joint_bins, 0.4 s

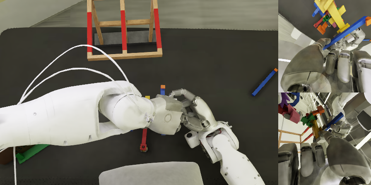R joints 11 -33 58 98 -68 -2 30, 404 -46 224, 5 96 26, -100 5 3, 13, tips -45 -81 193, -43 -100 194, -28 -73 100, -8 -77 94, 10 -85 84. L joints 123 -34 -27 114 -116 5 23, 349 -28 242, 29 -5 -96, 6 -100 7, 9, tips -44 84 189, -45 101 188, -28 77 99, -7 79 94, 11 85 83. Camera 170 35 1015, 32 1 -95, 2 -100 0

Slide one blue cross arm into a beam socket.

128 128 128 128 128 128 128 0 128 128 128 128 128 128 128 128 128 128 128 128 128 128 128 128 128 128 126 128 127 129 0 128 128 128 128 128 128 128 128 128 128 128 128 128 128 128
